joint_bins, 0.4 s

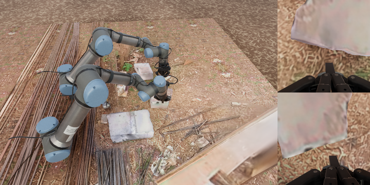R joints -63 -132 -84 -38 96 -43, 740 4 132, 21 23 -95, 92 -37 12, 0. L joints -76 -137 -67 -69 76 102, 778 240 134, 0 -25 -97, -100 -2 0, 0. Camera 480 -802 1145, 6 67 -74, 100 -9 0

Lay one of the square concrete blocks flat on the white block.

128 124 128 131 128 128 0 128 126 126 132 128 128 0
